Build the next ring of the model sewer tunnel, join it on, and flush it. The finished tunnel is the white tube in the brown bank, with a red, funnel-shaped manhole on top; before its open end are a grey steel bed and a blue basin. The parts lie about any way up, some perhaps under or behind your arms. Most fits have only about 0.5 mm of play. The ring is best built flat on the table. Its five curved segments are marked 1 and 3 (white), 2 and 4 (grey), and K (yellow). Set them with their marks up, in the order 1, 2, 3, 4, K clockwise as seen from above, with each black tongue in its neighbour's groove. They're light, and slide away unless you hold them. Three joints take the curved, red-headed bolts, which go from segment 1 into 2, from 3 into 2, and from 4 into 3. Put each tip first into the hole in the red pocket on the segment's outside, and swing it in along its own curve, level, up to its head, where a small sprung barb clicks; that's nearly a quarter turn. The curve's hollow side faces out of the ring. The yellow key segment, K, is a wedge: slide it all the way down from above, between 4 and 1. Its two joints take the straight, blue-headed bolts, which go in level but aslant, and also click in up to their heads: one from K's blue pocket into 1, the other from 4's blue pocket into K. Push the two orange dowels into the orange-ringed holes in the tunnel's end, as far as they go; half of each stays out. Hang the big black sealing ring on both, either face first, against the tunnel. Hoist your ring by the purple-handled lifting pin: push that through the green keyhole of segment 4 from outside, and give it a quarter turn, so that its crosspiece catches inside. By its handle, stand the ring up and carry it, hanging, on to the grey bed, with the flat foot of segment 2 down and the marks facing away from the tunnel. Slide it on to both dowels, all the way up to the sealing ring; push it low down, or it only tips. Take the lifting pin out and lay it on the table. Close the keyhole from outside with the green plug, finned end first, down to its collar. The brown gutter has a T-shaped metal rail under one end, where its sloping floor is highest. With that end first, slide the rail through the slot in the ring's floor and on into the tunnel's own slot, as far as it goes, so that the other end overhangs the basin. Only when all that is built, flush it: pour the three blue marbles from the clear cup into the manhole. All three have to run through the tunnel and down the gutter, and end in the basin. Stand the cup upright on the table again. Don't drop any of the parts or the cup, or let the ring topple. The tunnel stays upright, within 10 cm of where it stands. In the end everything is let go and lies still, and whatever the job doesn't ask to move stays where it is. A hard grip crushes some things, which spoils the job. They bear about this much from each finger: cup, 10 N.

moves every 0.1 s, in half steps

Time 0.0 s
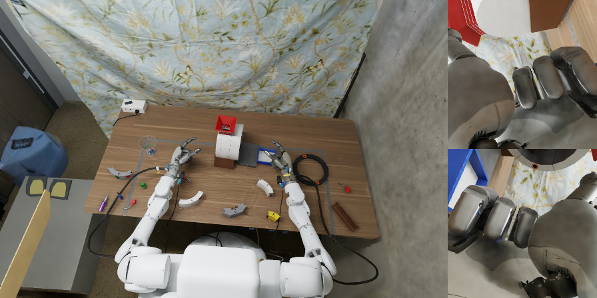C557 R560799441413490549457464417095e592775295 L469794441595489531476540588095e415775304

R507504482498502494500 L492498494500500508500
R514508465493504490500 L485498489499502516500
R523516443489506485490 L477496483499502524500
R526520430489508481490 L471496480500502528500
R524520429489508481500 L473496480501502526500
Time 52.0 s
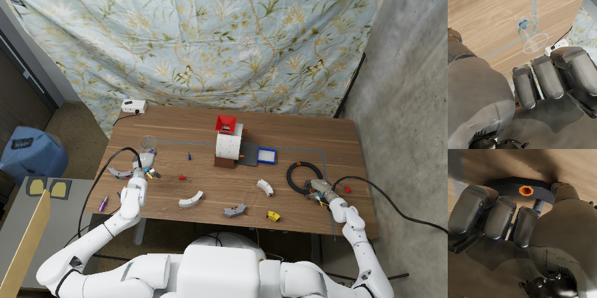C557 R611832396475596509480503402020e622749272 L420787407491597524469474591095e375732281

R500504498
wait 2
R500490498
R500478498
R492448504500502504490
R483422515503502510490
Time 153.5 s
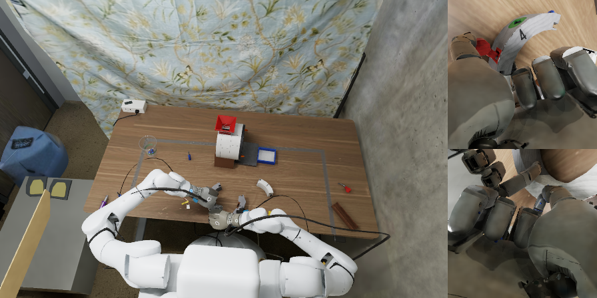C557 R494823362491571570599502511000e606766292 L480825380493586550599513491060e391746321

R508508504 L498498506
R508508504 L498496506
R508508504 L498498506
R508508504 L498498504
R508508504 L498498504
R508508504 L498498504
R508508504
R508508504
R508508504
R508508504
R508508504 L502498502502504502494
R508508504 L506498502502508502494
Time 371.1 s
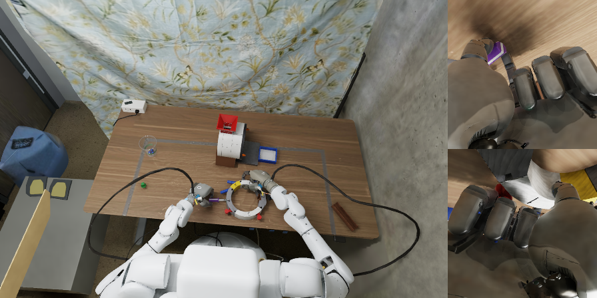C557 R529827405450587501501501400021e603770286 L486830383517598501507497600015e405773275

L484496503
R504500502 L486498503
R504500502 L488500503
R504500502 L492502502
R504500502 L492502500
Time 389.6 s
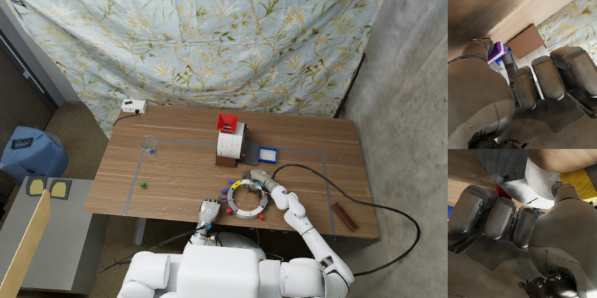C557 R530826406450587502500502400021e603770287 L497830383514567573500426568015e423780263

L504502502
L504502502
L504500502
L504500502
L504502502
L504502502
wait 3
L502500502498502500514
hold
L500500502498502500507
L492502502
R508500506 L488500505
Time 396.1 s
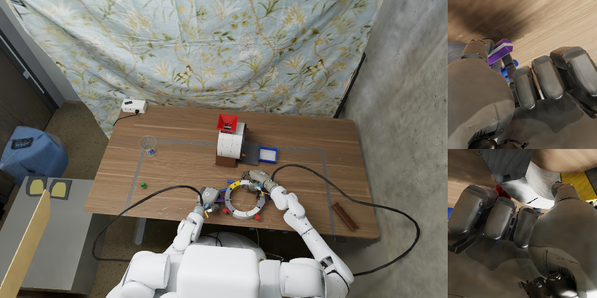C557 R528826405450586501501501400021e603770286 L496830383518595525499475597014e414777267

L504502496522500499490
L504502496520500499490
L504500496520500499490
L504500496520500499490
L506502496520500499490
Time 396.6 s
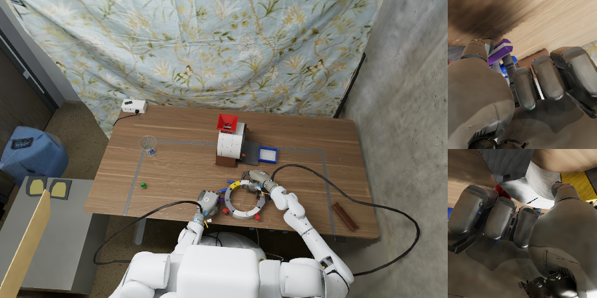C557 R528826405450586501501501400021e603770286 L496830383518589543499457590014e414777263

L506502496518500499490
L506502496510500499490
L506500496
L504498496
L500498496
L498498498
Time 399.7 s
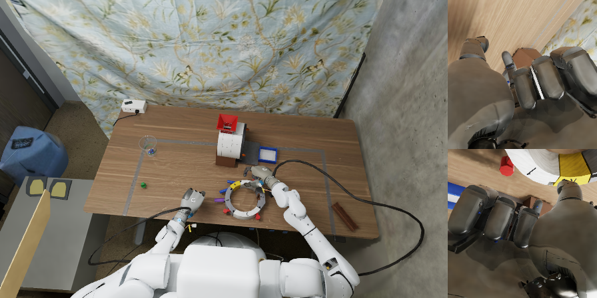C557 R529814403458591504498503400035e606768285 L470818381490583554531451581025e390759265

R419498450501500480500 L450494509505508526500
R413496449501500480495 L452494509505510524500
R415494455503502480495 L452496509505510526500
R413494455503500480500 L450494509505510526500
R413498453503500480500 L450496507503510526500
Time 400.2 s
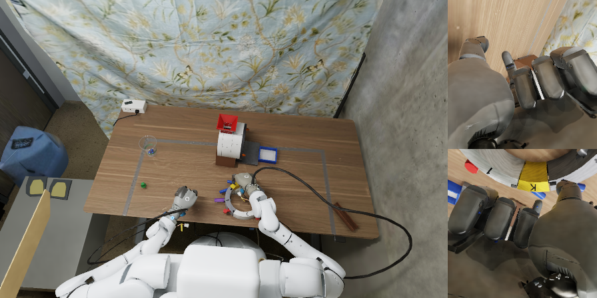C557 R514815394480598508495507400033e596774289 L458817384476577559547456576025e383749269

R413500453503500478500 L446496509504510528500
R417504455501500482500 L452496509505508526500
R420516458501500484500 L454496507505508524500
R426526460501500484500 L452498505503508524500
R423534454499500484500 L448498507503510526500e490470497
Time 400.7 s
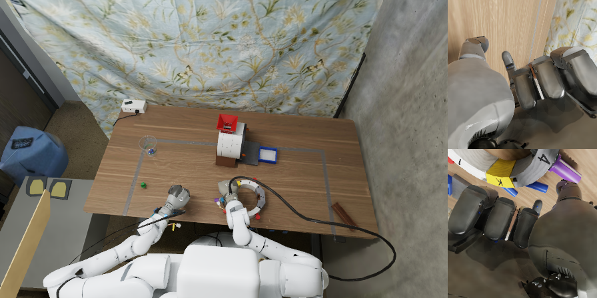C557 R498817385498599511494511401033e580781294 L446816386465568565562465570025e377738274

R448522471500500492500 L470500504503506516500e501496480
R471510486 L456500504503504520500
R496502498 L440498509506510530500
L454498507503508522500e497486486
L454500505503508524500e503498474
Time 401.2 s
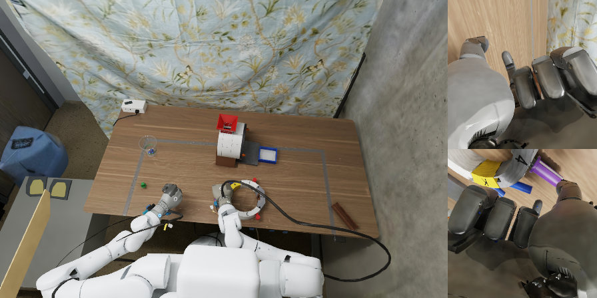C557 R494819382500599511494511401033e575782294 L435816388457557570573476564025e376733272

L438498507506508530500
L452496509503506520500
L452498507501506522500e501496482
L440498507504510532500e503500476
L450498507505504520500
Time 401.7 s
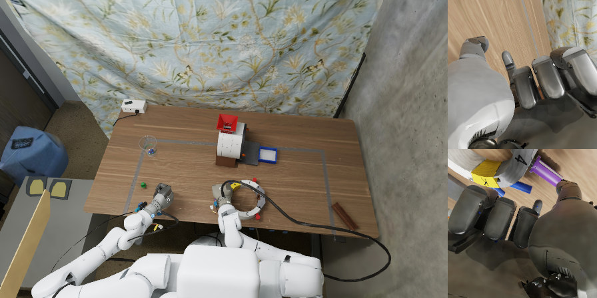C557 R494819382500599511494511401033e575782294 L423815390451544575581490558026e376732268

L456498506503504518500
L456498506503508522500
L452498509503508524500e501500486
L472500504503504514500e505512482
L476498503502502508500
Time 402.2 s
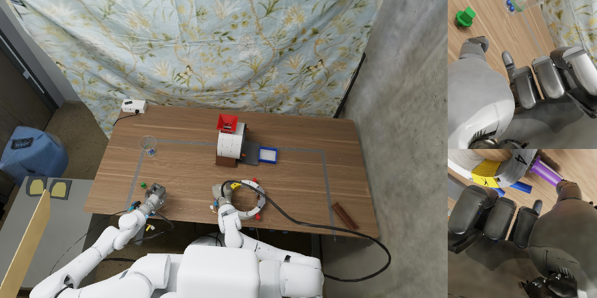C557 R494819382500599511494511401033e575782294 L413814392449533579584502554026e376731266

Re493504490 L478494507503504510500
Re493504490 L476498505501502512500
L482502501501502510500
L486500501502504508500e505510488
L484500501500502506500e505512486
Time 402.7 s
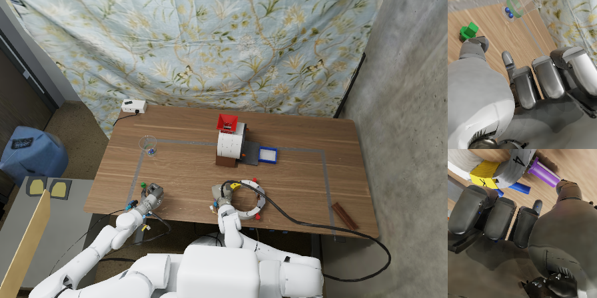C557 R493820382500599511494511401033e574783293 L408814392449528581586508551026e376731265

L482498503500500506500
L484494507502502508500
L490498505
hold
hold
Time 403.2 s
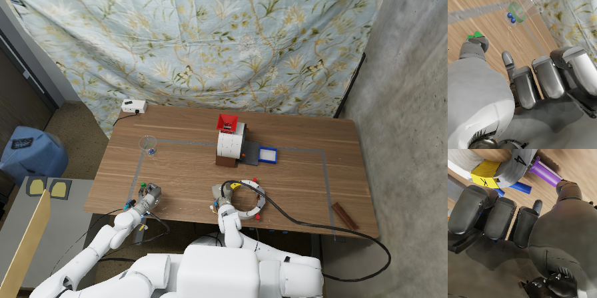C557 R493819382500599511494511401033e574783293 L405814393448525582585511551026e376731264

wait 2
R500508500
R500516500
R502530500498500500495
R502534500498500500495
R504532500
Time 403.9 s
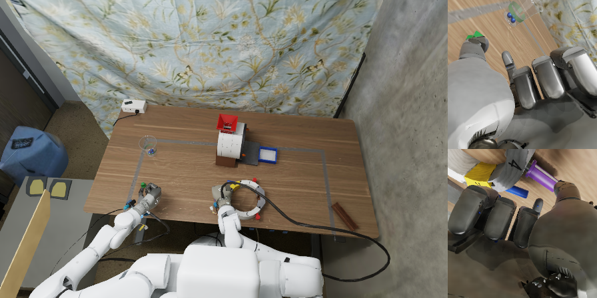C557 R493824383499599512495511401027e574783292 L405814393448525582585511551026e376731264

R506520500
R506518500
R504518500
R504520500
R504516500
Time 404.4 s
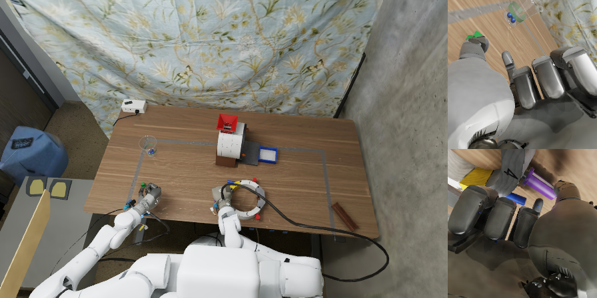C557 R493828383500599511495511401027e574783291 L405814393448525582585511551026e376731264

R504516500
R502516500
R502514498
R502508498
hold
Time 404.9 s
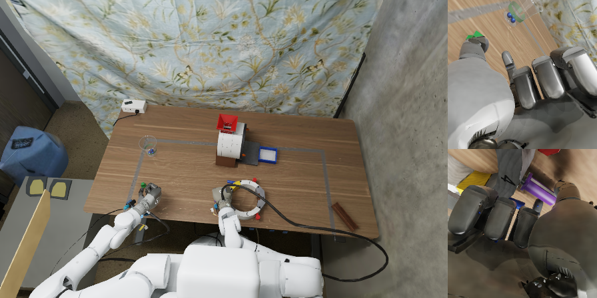C557 R494830383500599511495511401027e574783291 L405814393448525582585511551026e376731264

hold
hold
hold
hold
R500500500500500500475
R500500500500500500475
R500500500500500500488
R500500500500500500488
R500500500500500500488
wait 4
R500496500
R502494500500500502490
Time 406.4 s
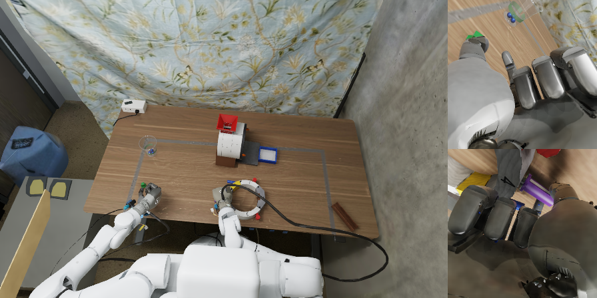C557 R494830383500599511494511401016e574783291 L405814393448525582585511551026e376731264

R502488500500500506490
R502484502500500506490
R504480504500500508490
R502476504500500508490
R504472506503500510490
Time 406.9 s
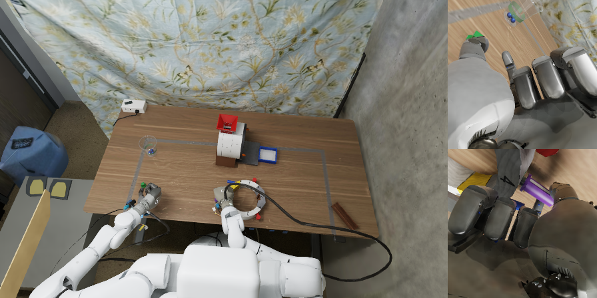C557 R494827382493599509494509401016e577783290 L405814393448525582585511551026e376731264

R504468504503500512490
R508464504503500512490
R508462506503500514490
R510460507503500514490
R510460505503500514490
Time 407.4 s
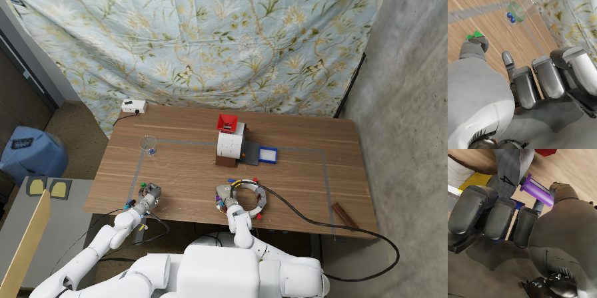C557 R495820382482598509493508401016e582781287 L405814393448525582585511551026e376731264

R512458505503500516490
R514458505503500516490
R516456507503500516490
R518456507503502516490
R518456507503502516490
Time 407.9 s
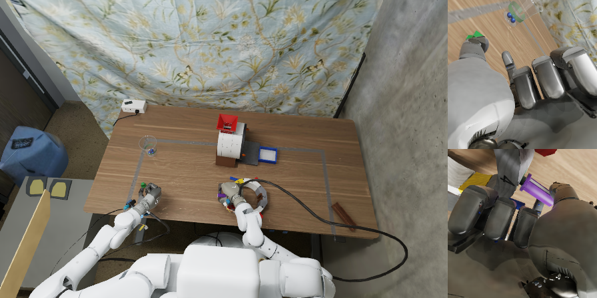C557 R498812382468594509491506401016e588780284 L405814393448525582585511551026e376731264

R516458505503500516490
R512470505503500510490
R508482506
R502492504
R500494502
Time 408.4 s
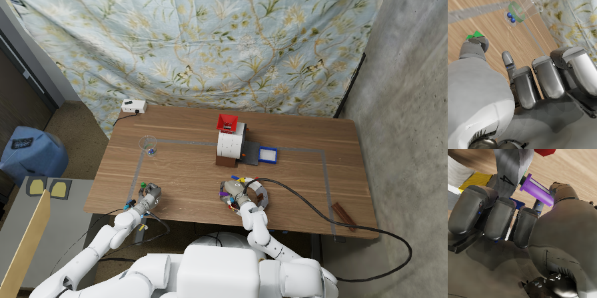C557 R499808383463592509491506401016e591778281 L405814393448525582585511551026e376731264

R502494504
R502494504
R500494502
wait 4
R506490500500500504490
R512482499501500510490
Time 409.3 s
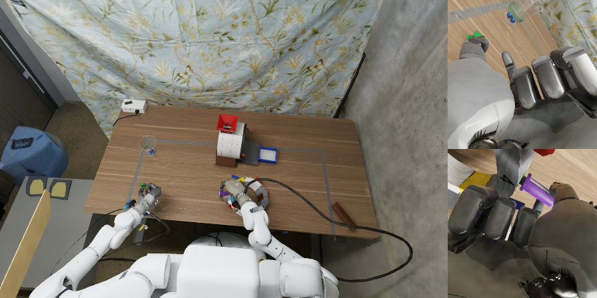C557 R500807383460591509491506401016e592778280 L405814393448525582585511551026e376731264

R524464503501500518490
R534454504499500524490
R544448508501502526490
R549452509501504526490
R550456505501502524490
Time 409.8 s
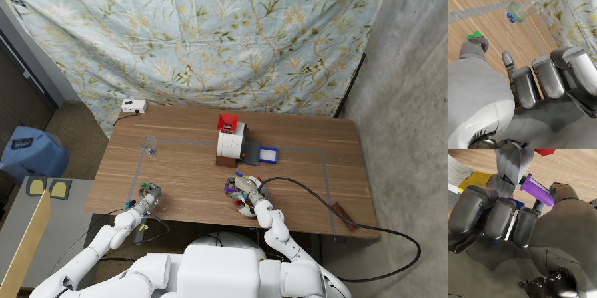C557 R506796383441580508491503400016e599774271 L405814393448525582585511551026e376731264

R552458505501502524490
R556460505501502526490
R556464505499504526490
R560470507499504524490
R560470507499504526490
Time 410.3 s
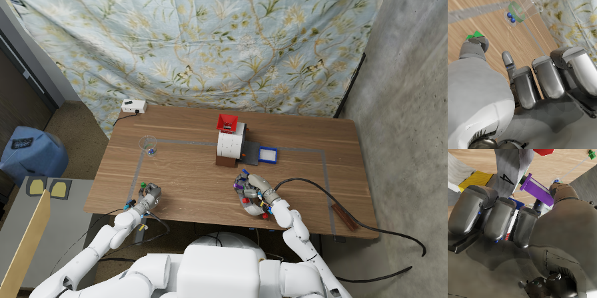C557 R517785383424564508490501400016e602770260 L405814393448525582585511551026e376731264

R562472506499504526490
R562474504499502526490e500490472
R562478504497502526490e501492478
R564480504497502526490
R562482504499502526490
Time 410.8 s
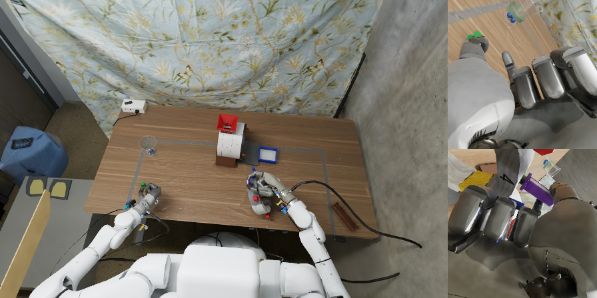C557 R529779383412547508490498400016e601769254 L405814393448525582585511551026e376731264

R562484504499502526490
R560488505499502526490
R556490505499502524490
R554494503499502522490
R552494503499502522490
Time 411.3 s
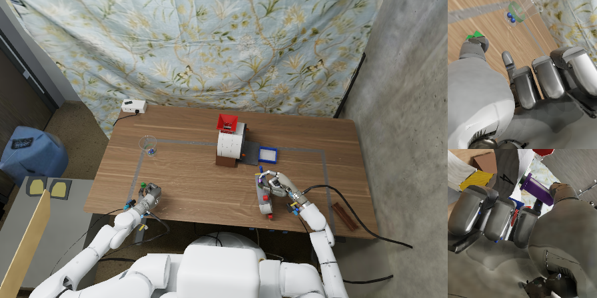C557 R543775383404525508491496401016e599770252 L405814393448525582585511551026e376731264

R550496505499502520490
R548498505499502520490
R544500506499502518490
R542502504499502516490
R538502504499502516490
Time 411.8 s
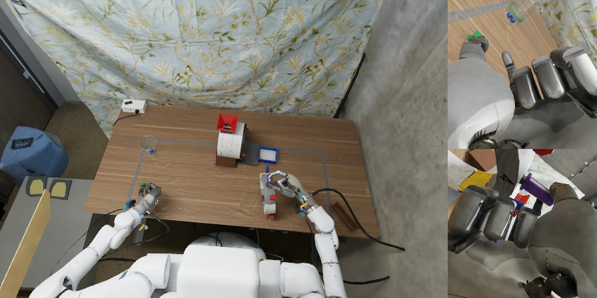C557 R553774384401510508491494401015e597772254 L405814393448525582585511551026e376731264

R538502504499502516490
R534498502499500514490
R528494502501500512490
R518486503500500508490
R512476503
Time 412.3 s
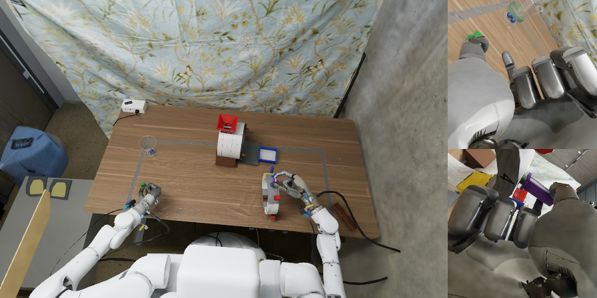C557 R559774384400501508492492401015e596773255 L405814393448525582585511551026e376731264

R506470502
R504466500
R504476500
R504486500
R504492502
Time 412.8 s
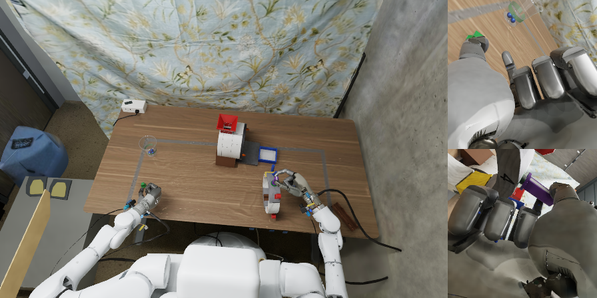C557 R559770384400501508492492401015e597772255 L405814393448525582585511551026e376731264

R504492502
R502494502
R502496502
R500496500
hold
hold
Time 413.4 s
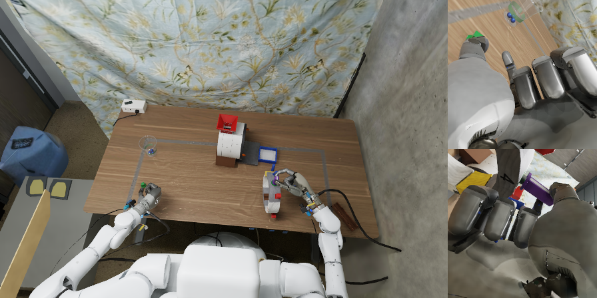C557 R559769384400500508492492401015e597772256 L405814393448525582585511551026e376731264

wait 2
R499496514
R497492526500502500490
R493488548500504500490
R487488561500504500490
R486486569500504500490
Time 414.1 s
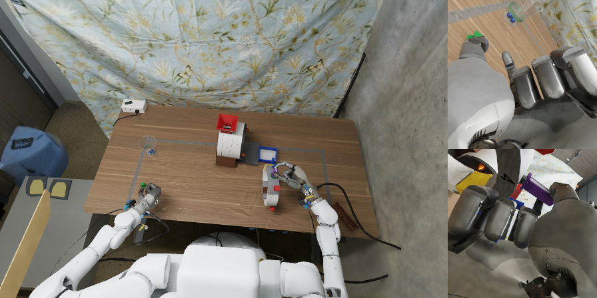C557 R558766394401500511489492401015e598773262 L405814393448525582585511551026e376731264

R486486571500504500490
R488488575500504500490
R488490577500504500490
R491496549
R491498549500502500490
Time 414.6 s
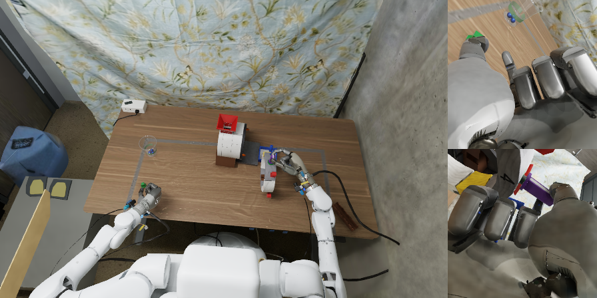C557 R557764409401500515485493401015e597775275 L405814393448525582585511551026e376731264

R490504563500504500490
R491500551
R491496551500502500490
R490502565500504500490
R491500553
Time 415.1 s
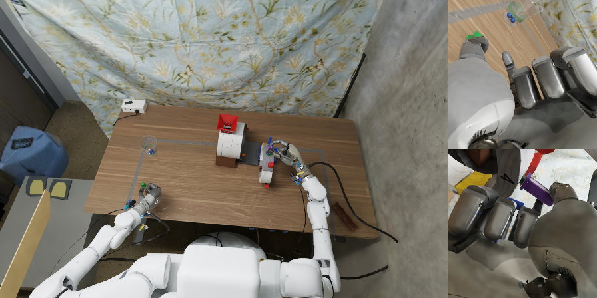C557 R555765422402500518482492402015e594776286 L405814393448525582585511551026e376731264

R489496553500502500490
R490498563500504500490
R491498549
R487496549
R485500559500502498490
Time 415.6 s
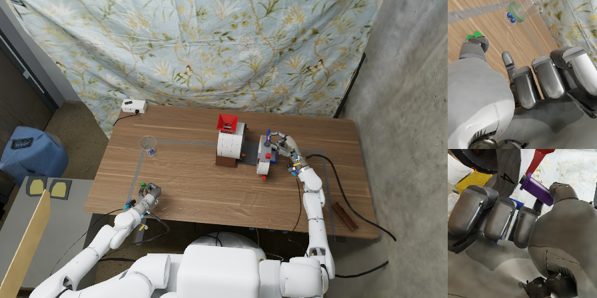C557 R554765435402500521479492403015e591775297 L405814393448525582585511551026e376731264

R482498569500504500490
R480492569502504500490
R480496565502504500490
R480496563
R484496539
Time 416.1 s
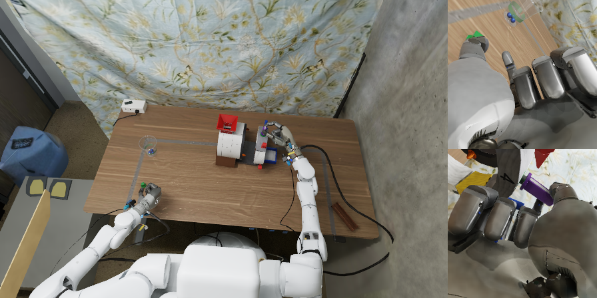C557 R551765449403501524476492403015e587772310 L405814393448525582585511551026e376731264

R484496531500502500490e494486528
R482502531
R483504523
R483504515
R481508513
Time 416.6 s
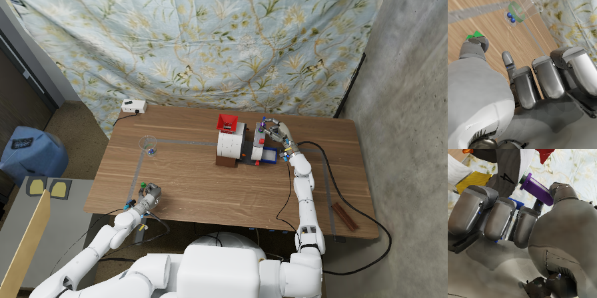C557 R548766455403500526474492404015e585770316 L405814393448525582585511551026e376731264

R478514509
R480512505
R484508503
R484510503
R482512503
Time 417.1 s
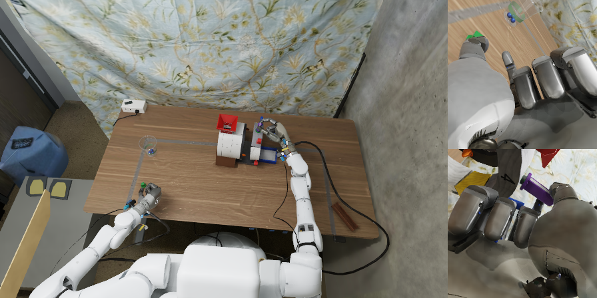C557 R546767456403500526474493404015e583769318 L405814393448525582585511551026e376731264

R486512501
R486514501
R486516501
R488514501
R492512500
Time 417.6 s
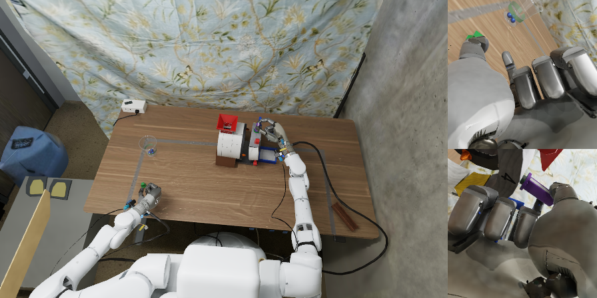C557 R544768456403500525475493403015e582769318 L405814393448525582585511551026e376731264

R494512500
R494512500
R494512498
R494512498
R496510500
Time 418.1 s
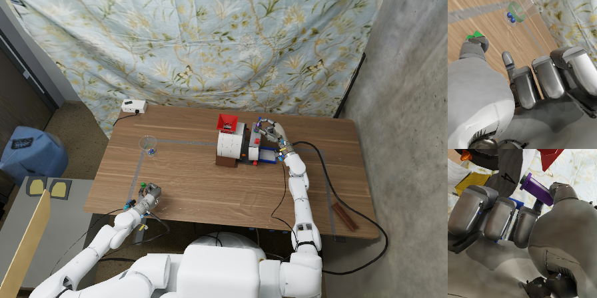C557 R544768457403500525475493403015e582769318 L405814393448525582585511551026e376731264

R496508500
R498506500
R500504500
R500504500
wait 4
R500500500
R502496500
R502494498
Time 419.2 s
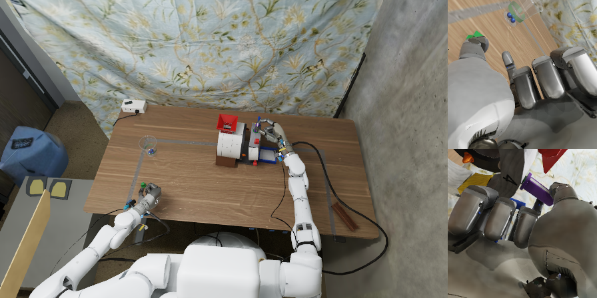C557 R543769457403500525475492403015e581769318 L405814393448525582585511551026e376731264

R502490498
R504490498
R506490500
R506488500
R506486500
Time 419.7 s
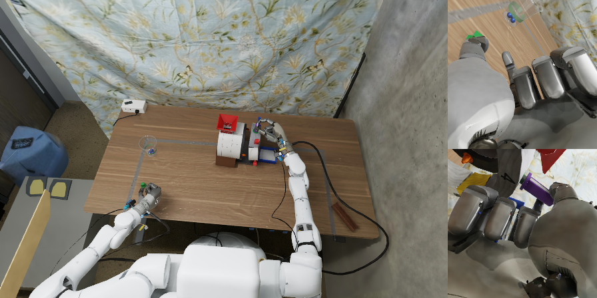C557 R543768457403501525475492403015e582769318 L405814393448525582585511551026e376731264

R506486500
R506486500
R504486500
R504488500
R504488500
R504488500
